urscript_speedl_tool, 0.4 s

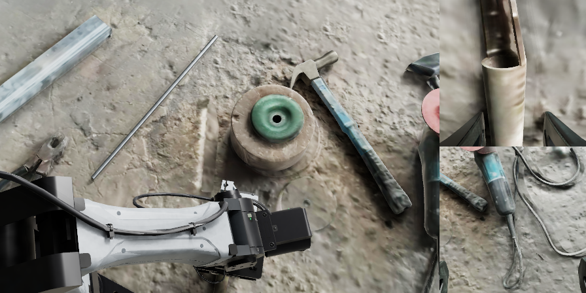R 352 509 72, 20 89 41, 88 2 -47, 98. L 14 791 101, -2 100 0, 99 2 -16, 45. Camera 804, 0 93 35, 100 0 0

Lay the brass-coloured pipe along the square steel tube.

speedl(in_tool([0.000, 0.000, 0.000, 0.00, 0.00, 0.00]), a=5) # right
rq_move(0) # right
speedl(in_tool([-0.004, -0.009, -0.002, 0.00, 0.00, 0.00]), a=5) # left
rq_move(228) # left
